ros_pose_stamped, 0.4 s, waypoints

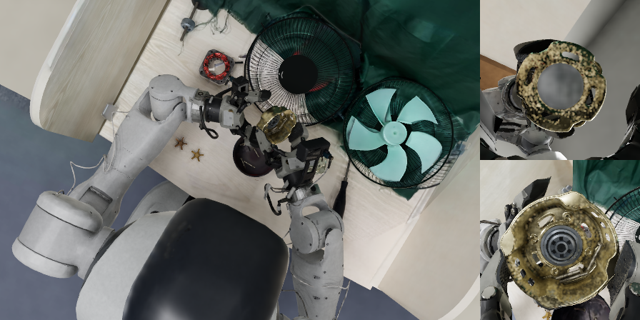R 366 -11 262, 68 72 -15, 56 -64 -52, 97. L 377 11 248, 27 -96 12, 62 27 74, 120. Camera 218 6 1387, 4 2 -100, 45 -89 0
right_pose: {position: {x: 0.3657, y: -0.0110, z: 0.2616}, orientation: {x: -0.752, y: -0.098, z: -0.503, w: 0.414}}
right_gripper: {position: 0.0965}
left_pose: {position: {x: 0.3769, y: 0.0108, z: 0.2477}, orientation: {x: 0.582, y: 0.319, z: -0.167, w: 0.729}}
left_gripper: {position: 0.1199}

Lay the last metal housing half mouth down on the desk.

right_pose: {position: {x: 0.3657, y: -0.0110, z: 0.2622}, orientation: {x: -0.752, y: -0.098, z: -0.504, w: 0.414}}
right_gripper: {position: 0.0561}
left_pose: {position: {x: 0.3674, y: -0.0075, z: 0.2618}, orientation: {x: 0.580, y: 0.318, z: -0.171, w: 0.730}}
left_gripper: {position: 0.0786}
